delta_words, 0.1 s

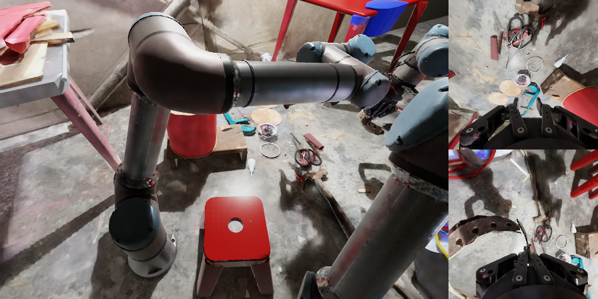R 526 513 626, -24 97 0, -97 -24 -2, 1. L 256 487 699, -31 84 45, -81 1 -59, 45. Camera 733, 0 73 68, 100 0 0

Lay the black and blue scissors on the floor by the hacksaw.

R right 0 tipaway 0 close 1 L right 66 down 88 near 20 tipaway 2 cw 21 tipleft 2 close 1
